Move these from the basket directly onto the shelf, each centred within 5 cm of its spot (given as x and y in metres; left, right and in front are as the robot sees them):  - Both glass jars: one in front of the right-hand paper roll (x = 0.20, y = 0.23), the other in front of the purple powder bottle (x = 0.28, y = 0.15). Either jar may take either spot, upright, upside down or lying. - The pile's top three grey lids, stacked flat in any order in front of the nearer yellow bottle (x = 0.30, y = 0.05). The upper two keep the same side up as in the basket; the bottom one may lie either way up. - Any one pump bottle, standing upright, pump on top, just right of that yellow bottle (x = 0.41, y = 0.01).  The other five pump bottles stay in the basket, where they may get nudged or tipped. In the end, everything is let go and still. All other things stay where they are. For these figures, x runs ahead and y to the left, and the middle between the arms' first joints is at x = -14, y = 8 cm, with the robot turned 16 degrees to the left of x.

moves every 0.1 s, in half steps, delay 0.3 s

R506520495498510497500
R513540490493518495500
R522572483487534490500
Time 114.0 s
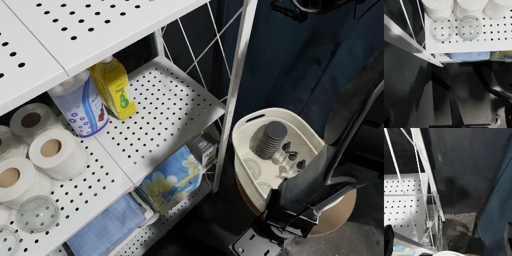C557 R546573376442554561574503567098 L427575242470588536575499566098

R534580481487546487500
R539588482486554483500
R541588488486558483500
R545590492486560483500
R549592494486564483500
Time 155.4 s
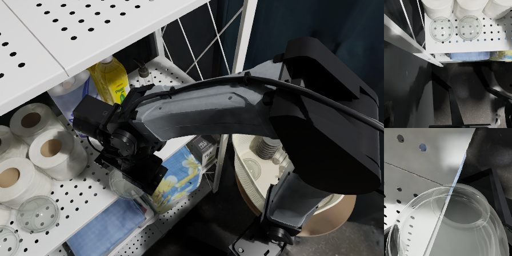C557 R460636302474597497586522454088 L427575242470588536575499566098

R416496513508512517500
R444498519510510515500
R456502522508508514500
R466502522509506511500
R476500519509504508500
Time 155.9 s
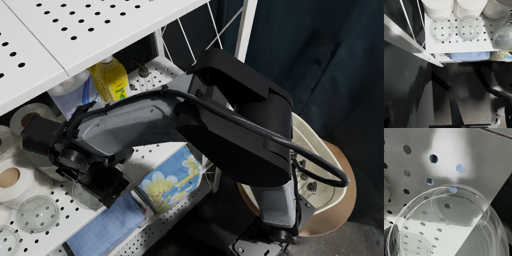C557 R441641299472596497583523449088 L427575242470588536575499566098

R485500517508504504500
R490500516508504504500
R490500516508504504500
R490500516507504502500
R491500515507504502500
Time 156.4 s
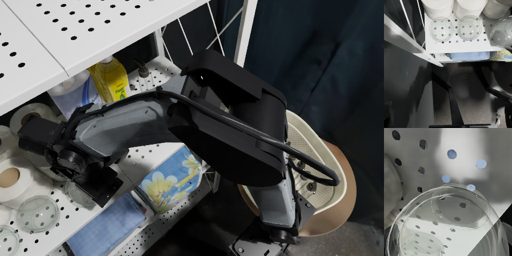C557 R437641299468595499581527448088 L427575242470588536575499566098

R491500515507504502500
R491500515507504502500
R491500515507504502500
R491500515507504502500
R491498515507502502500
R494498512
R496498508
R498498507
R499498506
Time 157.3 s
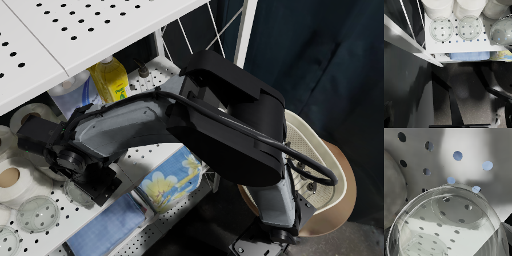C557 R436641300467594501580528448088 L427575242470588536575499566098

R499498506
R499498506
R499498506
R499498506
R499498506
R501498504
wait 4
R500498503500500500514
R501498502500500500510
R500498500500500500508
R499494498
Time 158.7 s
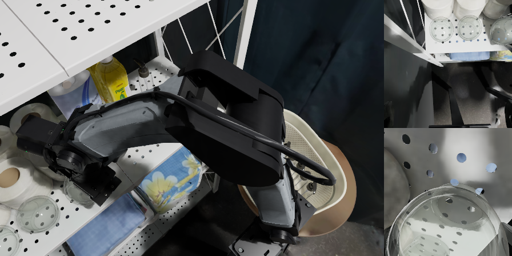C557 R436641301467594502580529448089 L427575242470588536575499566098

R498494497
R498494497
R509478508
R521462519499500506500
R538446531499498506500
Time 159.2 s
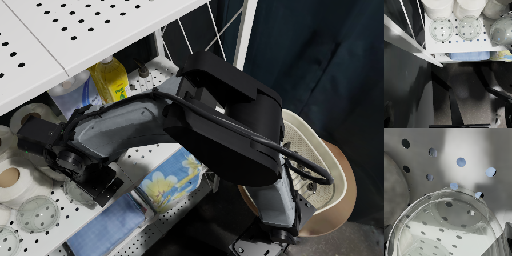C557 R436642302468595503580529448097 L427575242470588536575499566098

R553428542502498509500
R589436545502500509500
R617454538503500508500
R639482533504500505500
R637492532505500506500
R630498532507500509500
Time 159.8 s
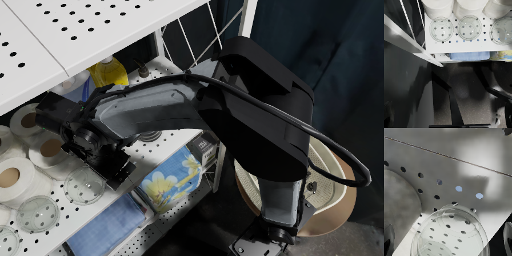C557 R446636310467594507578531446097 L427575242470588536575499566098

R626498533510500510500
R624504534511500511500
R623508536511498511500
R621516534510498510500
R619520534512496508500
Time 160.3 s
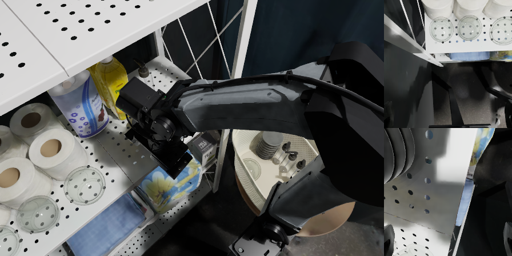C557 R477638319470595513574531441097 L427575242470588536575499566098

R614528532512496508500
R614534532512494508500
R609542534512494508500
R604546538513492507500
R597556538515492509500
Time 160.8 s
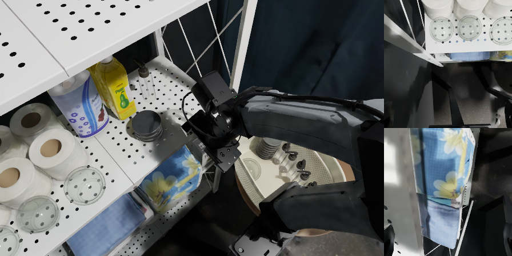C557 R507645327473594520567533434097 L427575242470588536575499566098

R592566539515494509500
R585576540517496509500
R580582546519498508500
R573590547523504507500
R570596549526508507500
